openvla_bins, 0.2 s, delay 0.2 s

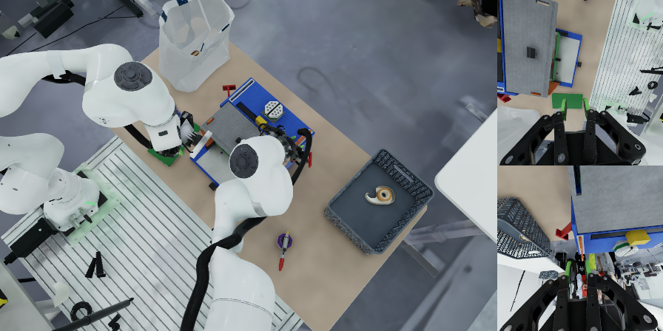R 139 -62 979, 42 -14 90, -68 -71 21, 26. L -187 -58 961, 11 33 94, -51 83 -24, 36. Camera 1183, 0 -29 -96

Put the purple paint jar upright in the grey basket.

134 144 124 125 133 156 80 124 138 124 132 134 156 117
